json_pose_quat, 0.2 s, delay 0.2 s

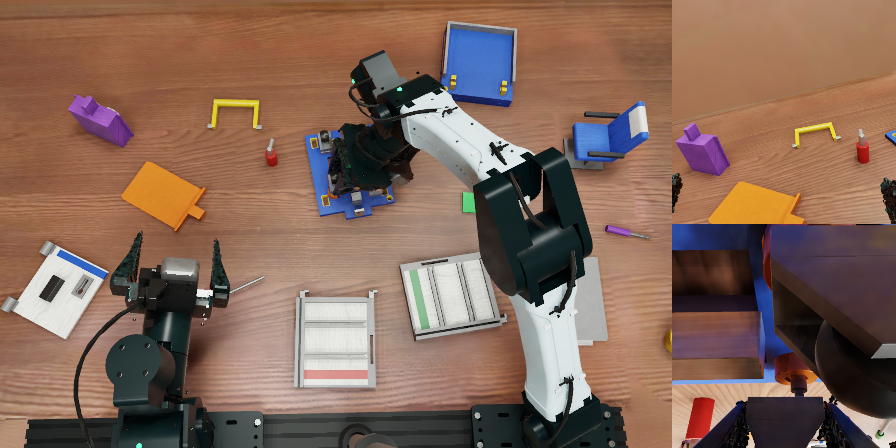R 388 33 45, -11 52 -85, -98 -17 2, 30. L 242 246 186, 100 -4 -8, -6 -97 -24, 90. Camera 18 46 899, 33 -1 -95, -3 -100 0
{"right": {"position": [0.388, 0.033, 0.045], "rotation": [0.171, -0.734, 0.620, 0.218], "gripper": 0.030}, "left": {"position": [0.242, 0.246, 0.186], "rotation": [0.070, -0.726, 0.105, -0.676], "gripper": 0.090}}

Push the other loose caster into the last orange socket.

{"right": {"position": [0.387, 0.034, 0.037], "rotation": [0.171, -0.736, 0.619, 0.214], "gripper": 0.020}, "left": {"rotation": [0.071, -0.726, 0.105, -0.676]}}
